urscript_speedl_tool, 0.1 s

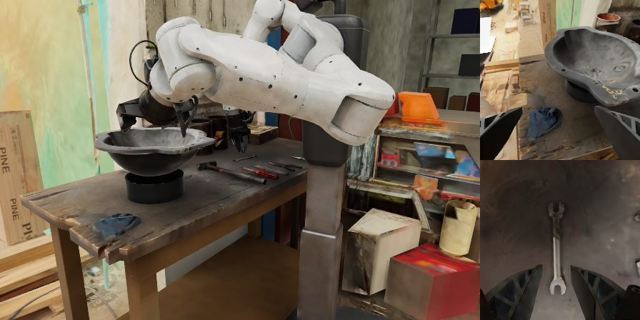R 1 372 1383, 17 98 12, 58 0 -81, 30. L -200 153 741, -46 57 68, 83 0 56, 80. Camera 416, 0 29 96, 100 0 0

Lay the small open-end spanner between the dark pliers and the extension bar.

speedl(in_tool([0.000, 0.000, 0.054, 0.00, 0.00, 0.00]), a=5) # right
rq_move(177) # right
speedl(in_tool([0.000, 0.000, 0.000, 0.00, 0.00, 0.00]), a=5) # left
rq_move(0) # left
